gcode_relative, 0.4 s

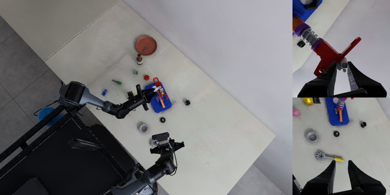R 237 -265 222, 41 29 -87, 83 -52 22, 25. L 372 -19 183, 97 -15 -17, 23 65 72, 23. Camera 105 -255 1337, 18 20 -96, 73 -68 0

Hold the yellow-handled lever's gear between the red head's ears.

T2 G91 G1 X-10.8 Y2.1 Z2.2 A0.0 B0.0 C0.0 S22.5
